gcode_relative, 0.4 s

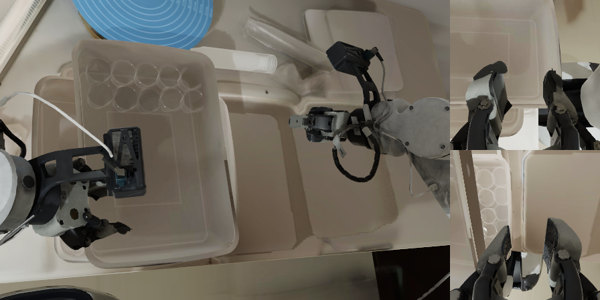R 383 -325 262, 37 16 -91, 0 -98 -17, 37. L 256 10 269, -7 -86 -50, -100 2 10, 38. Camera 165 199 851, 24 -51 -83, -15 -86 49

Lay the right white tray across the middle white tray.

T1 G91 G1 X1.6 Y-10.5 Z1.3 A-0.3 B-1.0 C-0.6 S38.1
T2 G91 G1 X8.5 Y5.4 Z2.7 A0.0 B-0.2 C0.0 S38.0
